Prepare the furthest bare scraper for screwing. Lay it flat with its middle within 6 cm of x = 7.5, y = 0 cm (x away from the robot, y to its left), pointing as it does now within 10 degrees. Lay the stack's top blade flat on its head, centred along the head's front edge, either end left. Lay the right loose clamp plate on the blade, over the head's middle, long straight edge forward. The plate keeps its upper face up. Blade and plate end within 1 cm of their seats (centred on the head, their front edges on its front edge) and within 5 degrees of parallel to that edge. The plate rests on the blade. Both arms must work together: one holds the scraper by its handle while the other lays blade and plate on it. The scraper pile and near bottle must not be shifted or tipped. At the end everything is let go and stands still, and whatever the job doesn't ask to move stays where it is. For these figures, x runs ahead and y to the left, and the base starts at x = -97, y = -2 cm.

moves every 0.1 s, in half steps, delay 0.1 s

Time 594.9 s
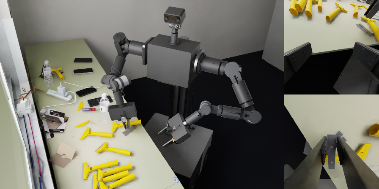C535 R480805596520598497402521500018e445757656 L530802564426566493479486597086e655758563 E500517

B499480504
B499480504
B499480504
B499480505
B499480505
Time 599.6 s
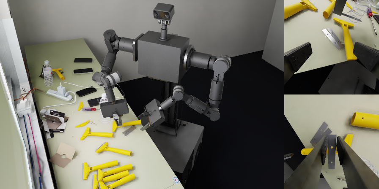C535 R468804602521598497402521497018e431755662 L499805605428569500481481596086e612787606 E500517

L486502527
L486500522
L491500513e481510529
L494502514e482512536
L493502517
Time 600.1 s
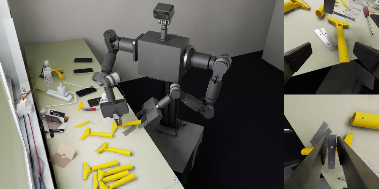C535 R468804602521598497402521497018e431755662 L496805610428569501482480596086e607790616 E500517

L492502515
L494502514
L495500513e485508525
L494500512e484508526
L494502512
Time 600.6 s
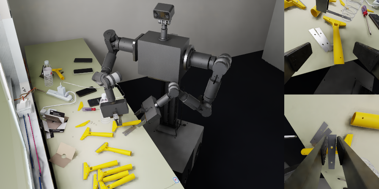C535 R468804602521598497402521497018e431755662 L494806614428569501482480596086e604792621 E500517

L497500508
L496500506
L496500506
L496500506e489504514
L496500506e489506514
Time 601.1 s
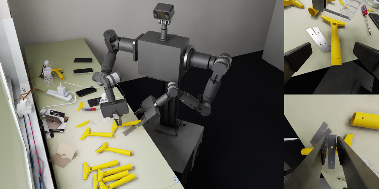C535 R468804602521598497402521497018e431755662 L493806616428569501482480596086e603792623 E500517

L497500508
L498500505
L498500505
L498500505
L498500505
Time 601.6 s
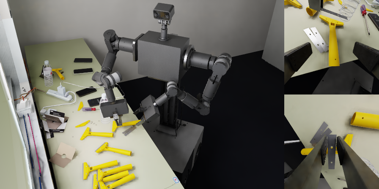C535 R468804602521598497402521497018e431755662 L492807617428569501482480596086e603792626 E500517

L496500506
L496500506
L498500505
L498500505
Le493504508
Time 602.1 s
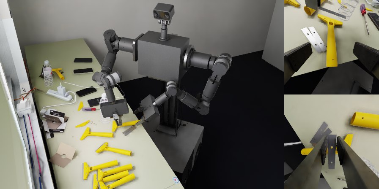C535 R468804602521598497402521497018e431755662 L492807619428570501482480596086e602792627 E500517

Le492504506
hold
hold
hold
L500506500502500499460
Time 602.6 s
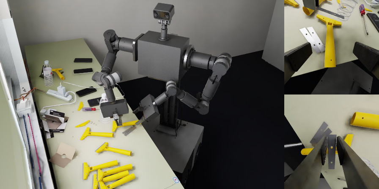C535 R468804602521598497402521497018e431755662 L491807620428569501482480596086e602792628 E500517

L500514500502500499460
L500514500500500500479
L500512500500500500492
L498510501
L498508501
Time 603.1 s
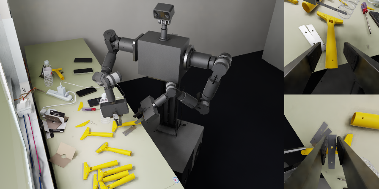C535 R468804602521598497402521497018e431755662 L491810619428570501481479596044e603793629 E500517

L500506500
L501506502e502502517
L501508502e501502520
L500506500
L500506500
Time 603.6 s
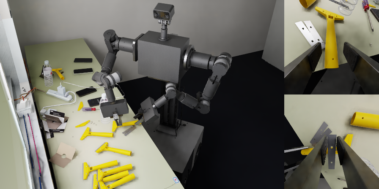C535 R468804602521598497402521497018e431755662 L492813620429570502481479596044e604793631 E500517

L498506501
L500506500
L500504500
L500504500500498500500
L500506500
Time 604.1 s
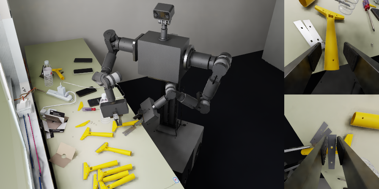C535 R468804602521598497402521497018e431755662 L491814620428570501481479596044e604793631 E500517

L500506500
L500504500
L499506503
L498504501
L500502500
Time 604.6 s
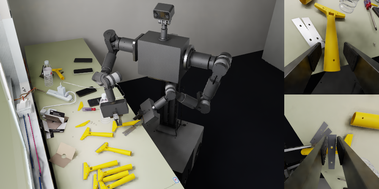C535 R468804602521598497402521497018e431755662 L491816620428570501481479596044e605794632 E500517

hold
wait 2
L500498500500500500493
L500498500500500500493
L500498500500500500486
L500500500500500500486
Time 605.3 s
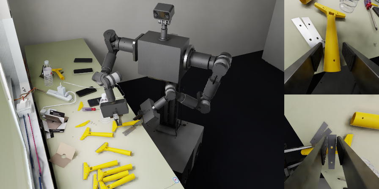C535 R468804602521598497402521497018e431755662 L491816620428570501481479596034e605794632 E500517

L500500500500500500486
L500498500500500500486
L500498500500500500486
L500500500500500500493
L500500500500500500493
